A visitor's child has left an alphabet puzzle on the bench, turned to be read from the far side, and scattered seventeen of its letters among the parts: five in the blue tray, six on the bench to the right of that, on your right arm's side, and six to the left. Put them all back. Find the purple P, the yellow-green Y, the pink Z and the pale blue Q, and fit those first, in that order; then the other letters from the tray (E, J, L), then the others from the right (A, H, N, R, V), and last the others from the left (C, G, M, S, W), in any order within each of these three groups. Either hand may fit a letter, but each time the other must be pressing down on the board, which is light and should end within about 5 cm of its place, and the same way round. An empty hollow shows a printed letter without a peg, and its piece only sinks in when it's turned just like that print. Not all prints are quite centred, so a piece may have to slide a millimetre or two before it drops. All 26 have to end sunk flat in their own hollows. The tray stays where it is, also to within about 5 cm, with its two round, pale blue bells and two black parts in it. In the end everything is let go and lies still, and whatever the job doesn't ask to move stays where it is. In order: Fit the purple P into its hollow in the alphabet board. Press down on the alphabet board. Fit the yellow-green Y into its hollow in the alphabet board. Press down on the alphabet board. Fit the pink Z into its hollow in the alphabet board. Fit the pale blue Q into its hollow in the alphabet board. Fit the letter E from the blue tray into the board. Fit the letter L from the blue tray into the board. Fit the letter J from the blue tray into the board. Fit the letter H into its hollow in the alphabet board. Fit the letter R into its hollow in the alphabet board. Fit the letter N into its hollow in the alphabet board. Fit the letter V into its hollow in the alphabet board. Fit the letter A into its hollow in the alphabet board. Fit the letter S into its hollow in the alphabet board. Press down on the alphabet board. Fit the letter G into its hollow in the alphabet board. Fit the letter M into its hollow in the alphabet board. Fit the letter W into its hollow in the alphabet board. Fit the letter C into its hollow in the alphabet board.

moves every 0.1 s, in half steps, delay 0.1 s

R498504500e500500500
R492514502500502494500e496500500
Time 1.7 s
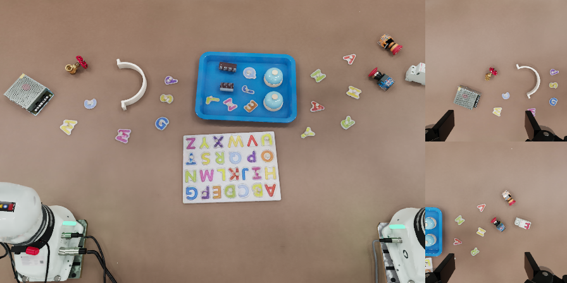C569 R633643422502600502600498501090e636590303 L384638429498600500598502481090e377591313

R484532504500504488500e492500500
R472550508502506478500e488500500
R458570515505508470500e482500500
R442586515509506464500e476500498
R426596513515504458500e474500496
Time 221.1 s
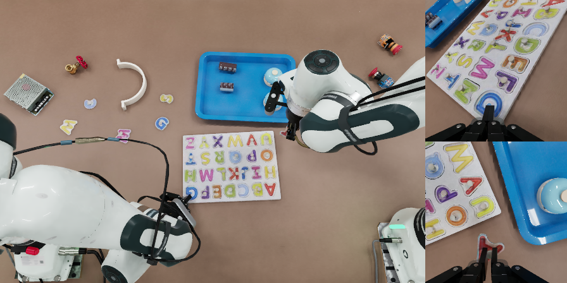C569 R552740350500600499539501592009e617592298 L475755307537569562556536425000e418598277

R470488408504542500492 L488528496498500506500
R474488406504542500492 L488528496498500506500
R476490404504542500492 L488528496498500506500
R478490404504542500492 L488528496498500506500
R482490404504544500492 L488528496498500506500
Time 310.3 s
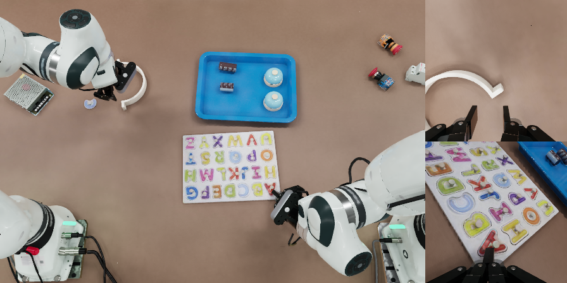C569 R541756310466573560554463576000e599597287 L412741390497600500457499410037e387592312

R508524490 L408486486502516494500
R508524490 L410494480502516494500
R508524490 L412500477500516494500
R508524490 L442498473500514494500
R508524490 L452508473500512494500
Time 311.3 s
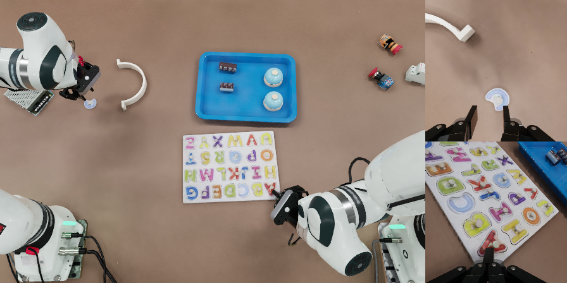C569 R541756310466573560554463576000e599597287 L388746392498600500448499415037e383593315

R508524490 L492524478500506496500
R508524490 L496524478500506496500
R508524490 L496518478500506496500
R508524490 L500516480500506496500
R508524490 L500514480500506496500
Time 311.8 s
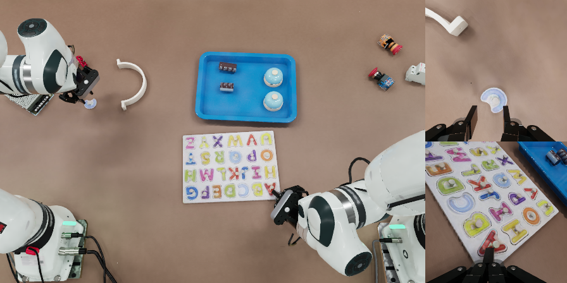C569 R541756310466573560554463576000e599597287 L387751391499600500448500415037e384594319

R508524490 L502514482500506496500
R508524490 L502510482500506498500
R508524490 L502506482
R508524490 L502500484
R508524490 L502496486
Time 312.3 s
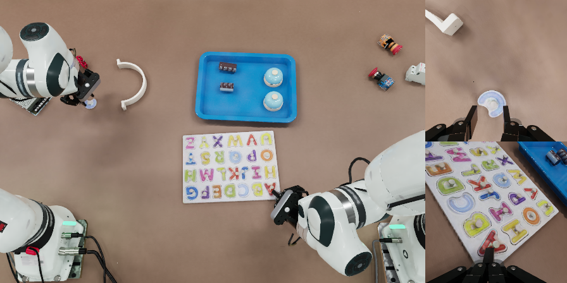C569 R541756310466573560554463576000e599597287 L387754391498600500447499415037e385596321

R508524490 L502494486
R508524490 L502494486
R508524490 L502494486
R508524490 L502494486
R508524490 L502494486
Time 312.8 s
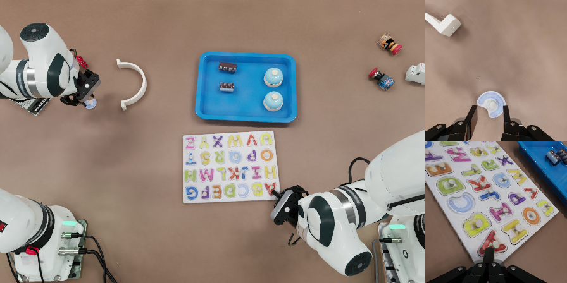C569 R541756310466573560554463576000e599597287 L387754390499600500445499416037e385596321

R508524490 L502492490
R508524490 L502490492
R508524490 L502490496
R508524490 L500492498
R508524490 L500496498
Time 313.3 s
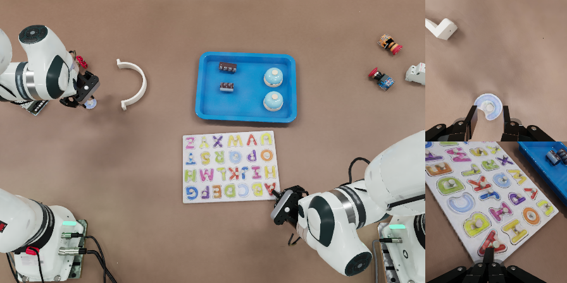C569 R541756310466573560554463576000e599597287 L387753389499600501445500416037e385595320

R508524490
R508524490
R508524490
R508524490
R508524490
R508524490 L500514502
R508524490 L500524504
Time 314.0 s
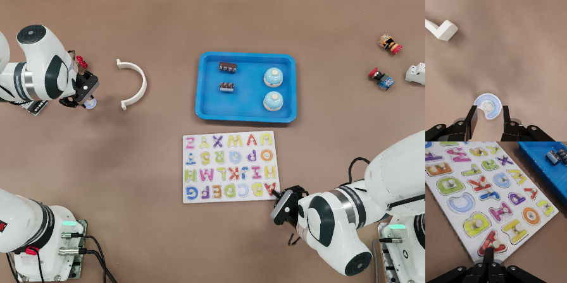C569 R541756310466573560554463576000e599597287 L387753389500600501445501416037e384595320

R508524490 L498530504
R508524490 L496534506
R508524490 L494532508
R508524490 L494526510
R508524490 L496520510
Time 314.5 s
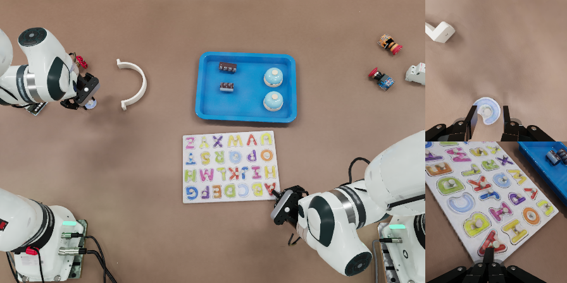C569 R541756310466573560554463576000e599597287 L387755388501600500445500416037e385596321

R508524490 L496516512
R508524490 L498514514
R508524490 L498514512
R508524490 L498512512
R508524490 L498510508
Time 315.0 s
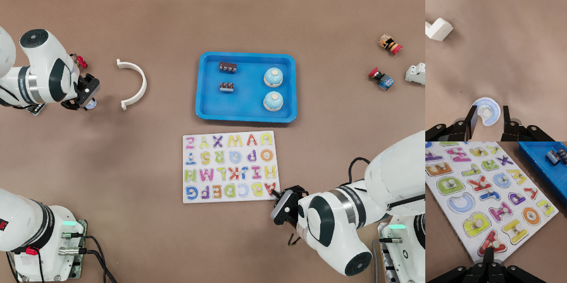C569 R541756310466573560554463576000e599597287 L387757389500600500445500416037e386597323

R508524490 L500504506
R508524490
R508524490
R508524490 L500496498
R508524490 L500496498500500498464
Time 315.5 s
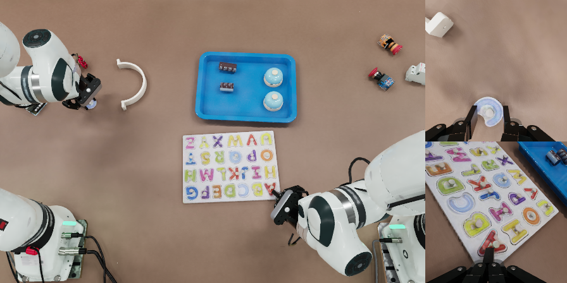C569 R541756310466573560554463576000e599597287 L387758389499600500445500416037e386598324

R508524490 L500496498500500498464
R508524490 L500494498500500498466
R508524490 L500496496500500500483
R508524490 L504468496500494500492
R508524490 L506440496500488500492
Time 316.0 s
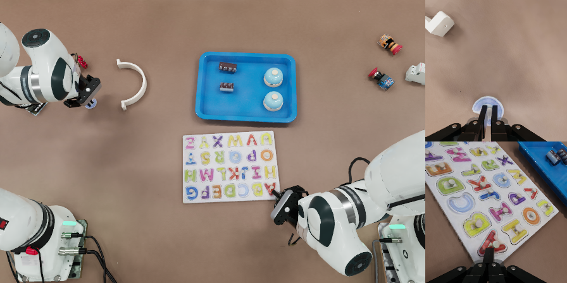C569 R541756310466573560554463576000e599597287 L387757390500600501446501416009e385596322

R508524490 L532408493500478500492
R508524490 L560384489500470500492
R508524490 L588396481500468500492
R508524490 L600420472500470500492
R508524490 L595448468498472500492
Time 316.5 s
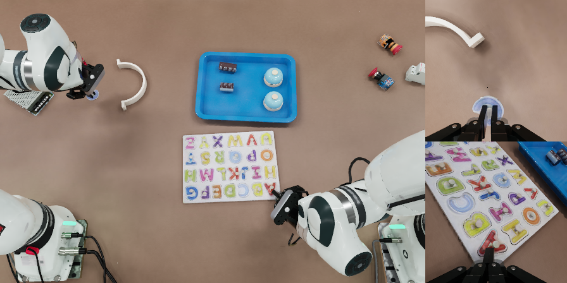C569 R541756310466573560554463576000e599597287 L397743391501600501459501409009e384592313

R508524490 L589474462498472502492
R508524490 L587486463498472504492
R508524490 L587492463498474504492
R508524490 L589492460498474504492
R508524490 L589492460500474504492
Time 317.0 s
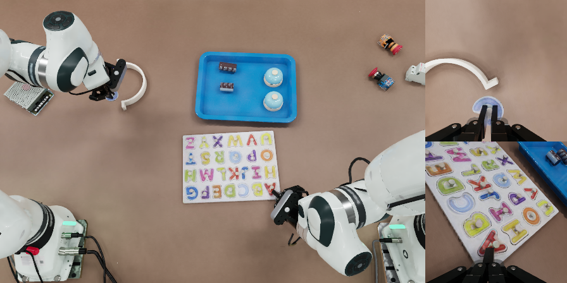C569 R541756310466573560554463576000e599597287 L415740386502600500474501403009e385590308

R508524490 L587492463500474504492
R508524490 L585492463500472504492
R508524490 L585492461500472504492
R508524490 L583492461500474506492
R508524490 L583494457500474506492
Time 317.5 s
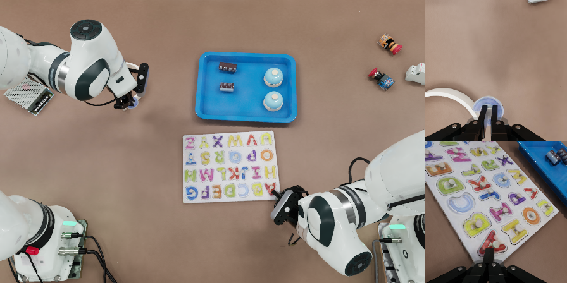C569 R541756310466573560554463576000e599597287 L433739377503600500491500400009e389590306

R508524490 L581494455500474506492
R508524490 L579496453500474506492
R508524490 L577498449500472506492
R508524490 L577500447500472506492
R508524490 L575502447500474506492
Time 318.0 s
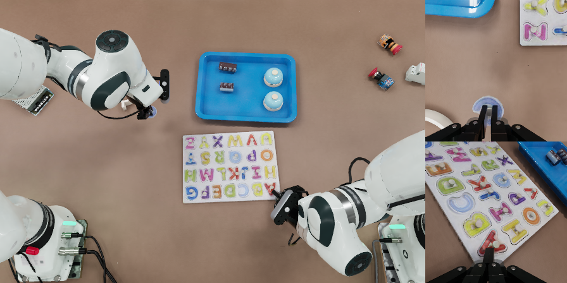C569 R541756310466573560554463576000e599597287 L447739368503600500506500400009e392590304

R508524490 L573502445500474506492
R508524490 L573504443500474506492
R508524490 L571506443502474506492
R508524490 L569508439502472508492
R508524490 L569508437502472508492
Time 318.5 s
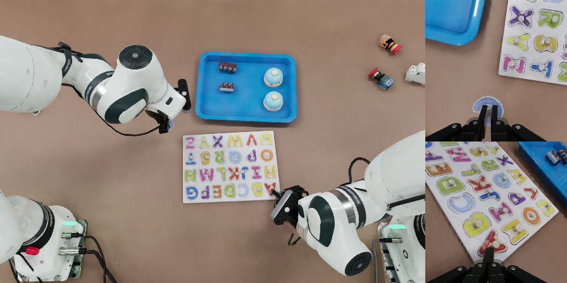C569 R541756310466573560554463576000e599597287 L461738356503600499521499402009e395590302

R508524490 L567508435502474506492
R508524490 L565508433502474506492
R508524490 L563508431502474506492
R508524490 L561508431502472506492
R508524490 L563506431502472506492
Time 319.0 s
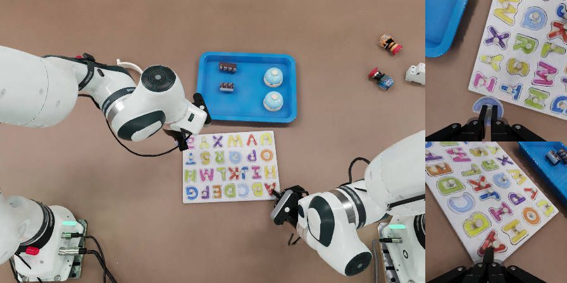C569 R541756310466573560554463576000e599597287 L473738343503600499536498407009e398591300

R508524490 L565506431502472506492
R508524490 L563508435502474506492
R508524490 L571508443502474506492
R508524490 L577510449504474506492
R508524490 L583510455504474506492
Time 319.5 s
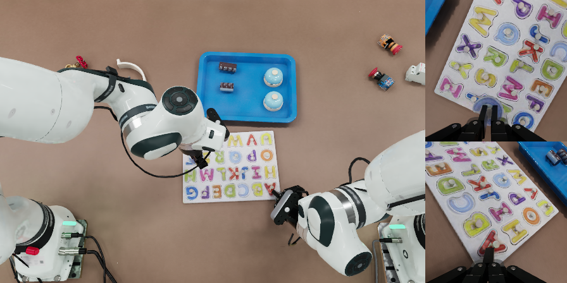C569 R541756310466573560554463576000e599597287 L485738330503600498550497414009e403592298

R508524490 L589510457504472506492
R508524490 L591512456504472506492
R508524490 L589512457504472506492
R508524490 L589516457504474506492
R508524490 L589520457504474506492
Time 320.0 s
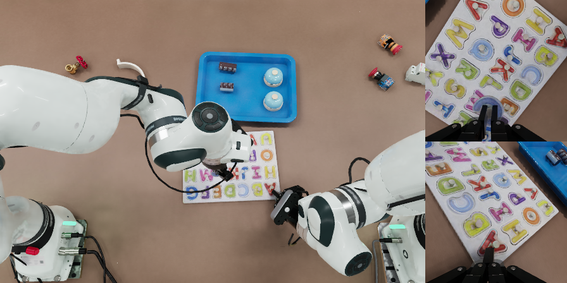C569 R541756310466573560554463576000e599597287 L502737319503600498565496424009e412596298

R508524490 L589522458504474506492
R508524490 L577540467506474506492
R508524490 L564554475506478506492
R508524490 L548562483506480506492
R508524490 L536554493506486506492
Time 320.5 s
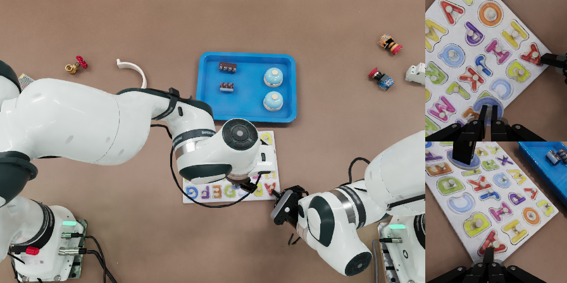C569 R541756310466573560554463576000e599597287 L513742312502600497573496432009e420601298

R508524490 L526550502508488504492
R508524490 L520542508508490504492
R508524490 L514538510508490502492
R508524490 L512534510508490502492
R508524490 L510528508510492502492
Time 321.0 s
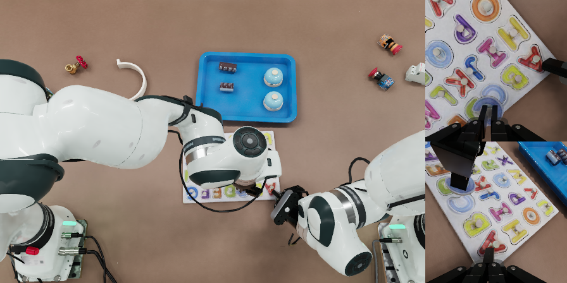C569 R541756310466573560554463576000e599597287 L515749311501600496577497436009e426606298

R508524490 L510528506510494502492
R508524490 L510528506510496500492
R508524490 L510530506508496500492
R508524490 L508526508508496500492
R508524490 L506522508508496502492
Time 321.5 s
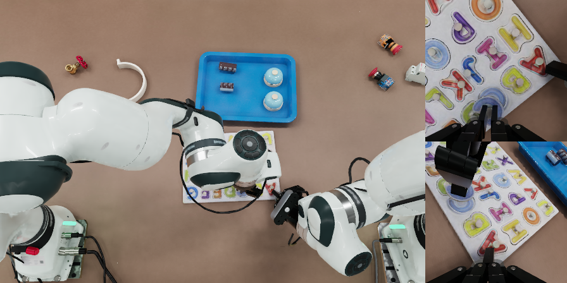C569 R541756310466573560554463576000e599597287 L515752311501600497577497437009e428607299

R508524490 L508516508508496502492
R508524490 L508512506508496502492
R508524490 L508510506508496502492
R508524490 L508510506508498502492
R508524490 L506510504508498502492
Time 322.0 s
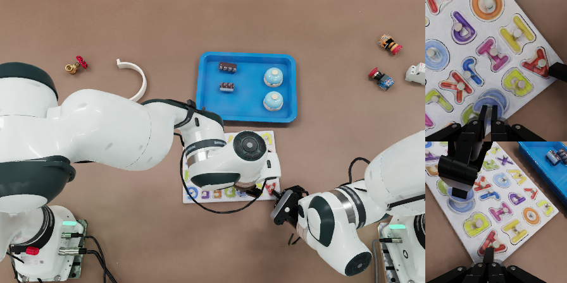C569 R541756310466573560554463576000e599597287 L515753312501600499578499437009e429608298

R508524490 L506508502
R508524490 L502504502
R508524490
R508524490 L498498504
R508524490 L498498504
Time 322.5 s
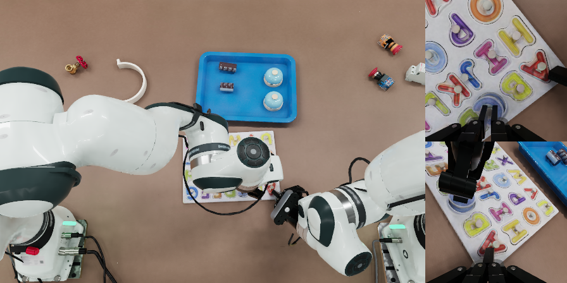C569 R541756310466573560554463576000e599597287 L516754312500600501578500438009e430609298

R508524490
R508524490
R508524490
R508524490
R508524490
R508524490
R508524490
R508524490 L498500496
R508524490 L498502492
R508524490 L498502492
R508524490 L498504494
R508524490 L498504494
R508524490 L498504494
R508524490 L498506494
R508524490 L498506496
R508524490 L500510496
R508524490 L500512498
R508524490 L502512498
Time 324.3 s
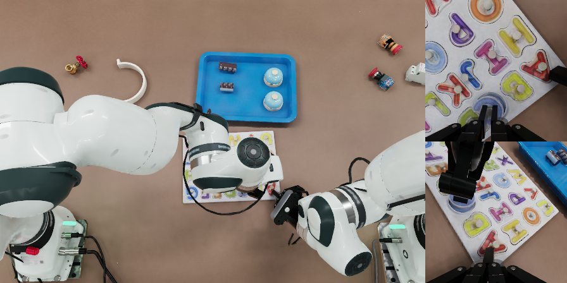C569 R541756310466573560554463576000e599597287 L516755311500600501578501438009e430609298

R508524490 L506512500
R508524490 L508510500
R508524490 L510510500
R508524490 L510508502
R508524490 L512508502
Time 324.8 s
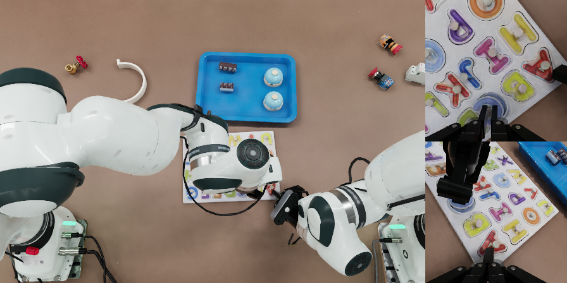C569 R541756310466573560554463576000e599597287 L516756311500600501578501438009e431610298

R508524490 L514508502
R508524490 L514510502
R508524490 L514510502
R508524490 L514512502
R508524490 L514512502
R508524490 L512512502
R508524490 L510512502
R508524490 L510512502
R508524490 L510512502
R508524490 L510512502
R508524490 L508512500
R508524490 L504512500
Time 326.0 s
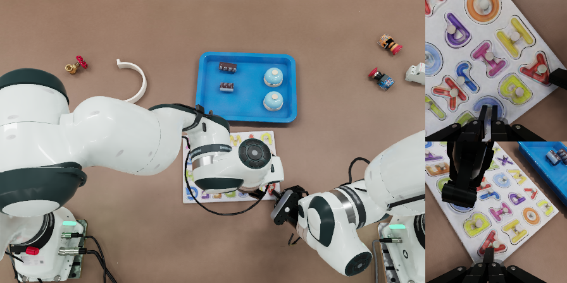C569 R541756310466573560554463576000e599597287 L517757312500600501578500438009e432611298

R508524490 L504506500
R508524490 L504506500
R508524490 L504506500
R508524490 L504506500
R508524490 L502506500
R508524490 L502506500
R508524490 L502506500
R508524490 L502506500
R508524490 L502506500
R508524490 L502506500
R508524490 L502502500
R508524490 L500496500
R508524490 L500494500500498500520
R508524490 L500492500500498500519
R508524490 L500482500500498500519
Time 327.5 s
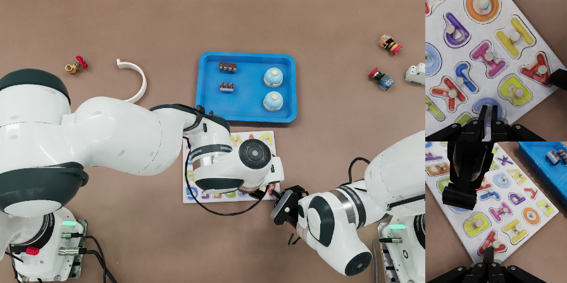C569 R541756310466573560554463576000e599597287 L518757312500600501579500438021e432611298

R508524490 L498470500500500500507
R508524490 L496450498
R508524490 L496430498
R508524490 L490408498
R508524490 L482392498
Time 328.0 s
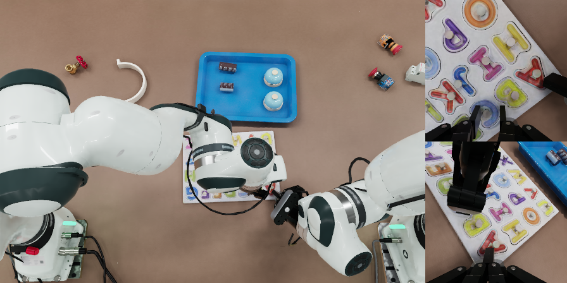C569 R541756310466573560554463576000e599597287 L520752312501600501579500438028e430609298

R504510496 L462386509
R500494500 L442390517
R500474500 L416412529
R500454500 L395434540
R502428498 L379454546
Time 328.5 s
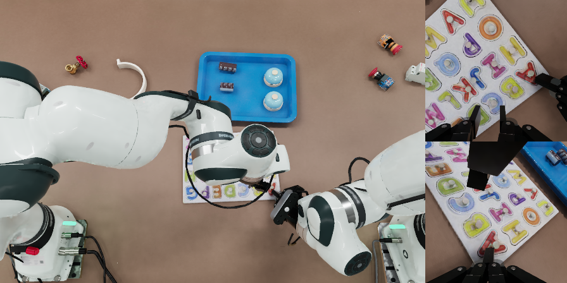C569 R540755310466573559554464576000e602596286 L514740317501600502580501440028e422602297

R504406498 L375466548496504502500
R510392494 L379470546496504500500
R518386492 L383472542496504498500
R530400476 L385472540496504496540
R535414459 L387472538494504496540
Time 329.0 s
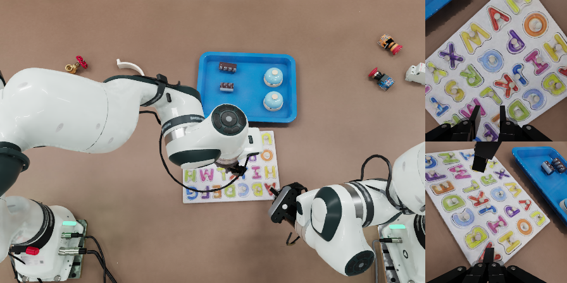C569 R539741309467574559554464576000e613591283 L498740328499600503580503439037e413597299

R537440447 L387470538494504496540
R537462441 L387470538494504496540
R533476449502498500540 L389470536496502496533
R529482462502498500540 L391472534496502496520
R522482480504500500540 L391472532496502496507
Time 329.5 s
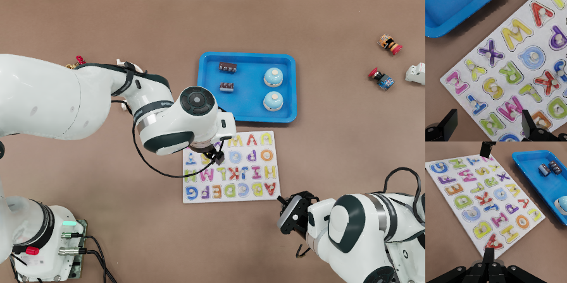C569 R542738299466574558554465577020e623588279 L481739338498600502580503439090e405593300

R516482492504500500540 L391472532496504494500
R514480500504500500540 L391474534496504494500
R512480502504500500540 L393474534496504494500
R512480502504500500538 L393474532496502494500
R512480502504500500525 L395474532496502494500
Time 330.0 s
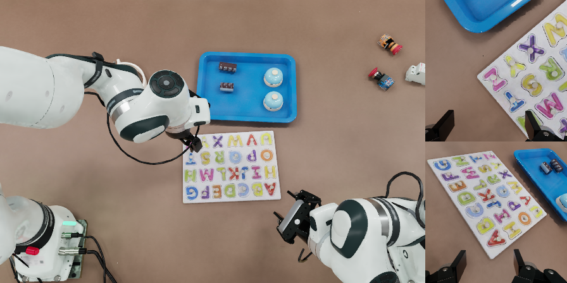C569 R543738299467575558554465576078e624588278 L467739348498600502579503439090e398591300

R510480500504498502512 L400474528496502494500
R508482500 L410474522496504494500
R506488500 L422476513496504494500
R504494500 L446476499496504494500
L454478495496504494500
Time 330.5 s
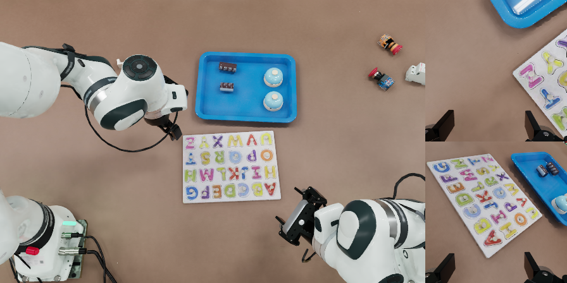C569 R545734299466573559554464576090e628587277 L453739356498600502579503439090e393590300

R498504498 L458478493496504494500
R496506498 L458480493498504494500
R496506498 L458478495498502494500
R496506498 L462478493498502494500
R496506498 L462478491498504494500
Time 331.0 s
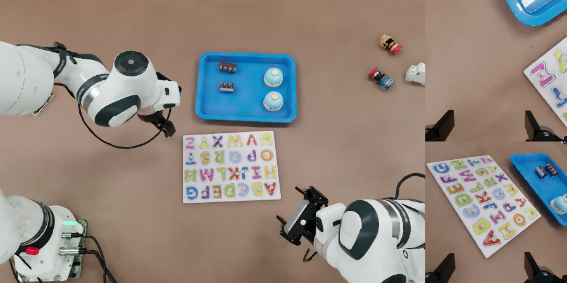C569 R545734299465573559554464576090e629587277 L450739358498600502580503440090e391589301

R496506498 L464478491498504494500
R496506498 L462478491498504494500
R496506498 L466478491498504494500
R496506498 L470478489498504494500
R496506498 L474478484498504494500
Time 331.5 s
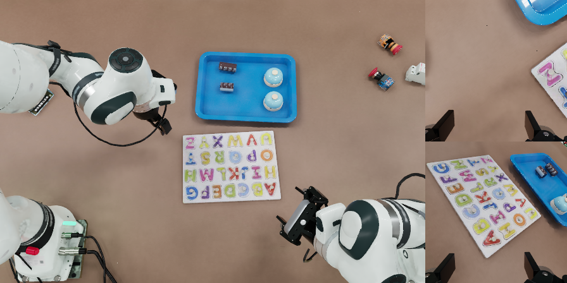C569 R545734299465573559554464576090e628587277 L447739359498600501580503440090e390589300

R496506498 L478478482498504494500
R498504500 L480478480498506494500
L484478484498504494500
L490478488498502494500
L498480494
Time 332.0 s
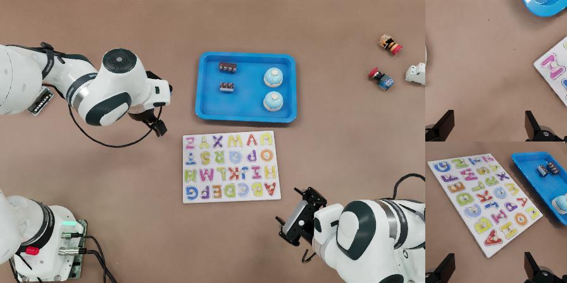C569 R544735299466574559553464576090e627588277 L444738357499600500579501438090e387588299

L504486498
L506494502
L504500502
L504506502
L502506502
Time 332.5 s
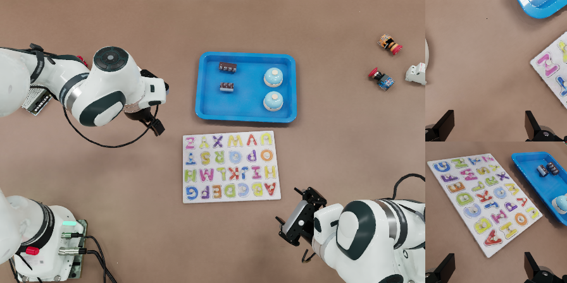C569 R544735299466573559553464576090e627588277 L444735357501600501579499438090e384587297

L504506502
L504506504
L506504504
L506504504
L506504504
L506504504
L504504502
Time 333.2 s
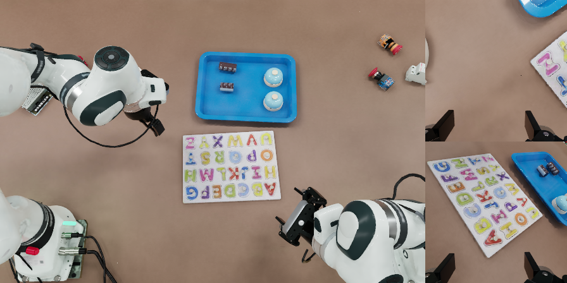C569 R544735299466573559553464576090e627588277 L444735357500600500579500438090e385588297

L504504502
hold
hold
hold
hold
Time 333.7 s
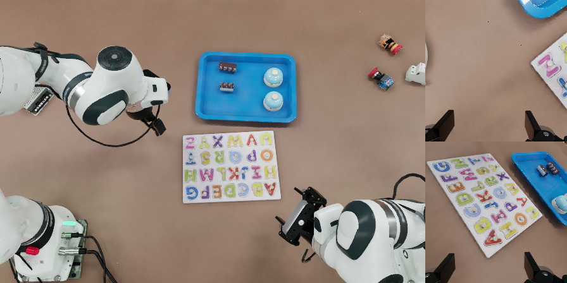C569 R544735299466574559554464576090e627588277 L445736357500600500579500438090e386588298

hold
hold
hold
hold
hold
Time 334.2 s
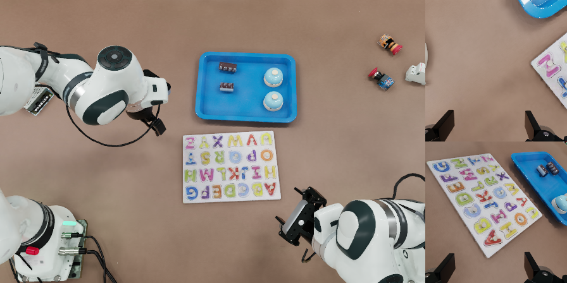C569 R544735299466573559554464576090e627588277 L445736357500600500579500438090e386588298

hold
hold
hold
hold
hold
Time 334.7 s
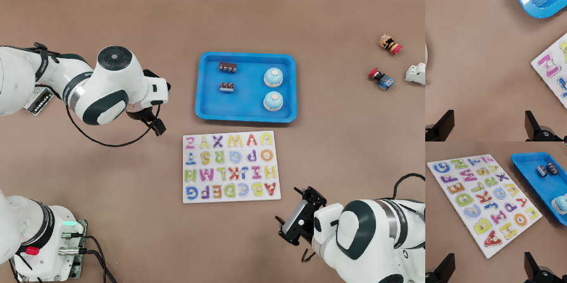C569 R544735299466573559554464576090e627588277 L445736357500600500579500438090e386588298

done
